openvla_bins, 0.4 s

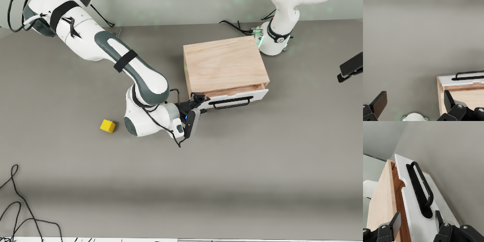R 105 -70 801, 77 -25 59, -17 81 56, 57. L 462 -114 493, 6 26 96, -100 7 5, 89. Camera 930, -4 -34 -94

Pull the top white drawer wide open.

127 136 143 128 129 128 163 128 128 128 128 128 128 254
